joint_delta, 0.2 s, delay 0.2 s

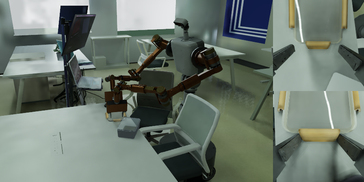R joints 143 -79 -97 -64 50 86 -61, 550 -172 16, 8 50 -86, 99 -16 0, 64. L joints 12 87 -30 -46 -78 71 52, 591 56 54, -7 -38 -92, -99 17 1, 84. Camera 1032 1743 896, -32 -88 -34, -94 34 0

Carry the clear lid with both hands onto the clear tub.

R500500500500500500500494 L513513504533499480526500
